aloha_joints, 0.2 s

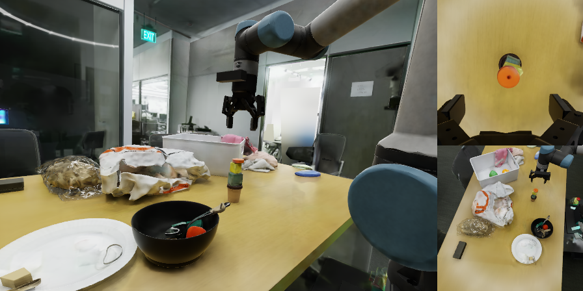R joints -207 -92 108 -106 -90 -112, 470 -84 243, 0 0 -100, 100 -7 0, 85. Camera 103 481 271, 62 -77 -13, -77 -63 7
[-3.605, -1.613, 1.891, -1.847, -1.569, -1.961, 1.00]

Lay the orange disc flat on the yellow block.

[-3.604, -1.613, 1.887, -1.844, -1.569, -1.959, 1.00]
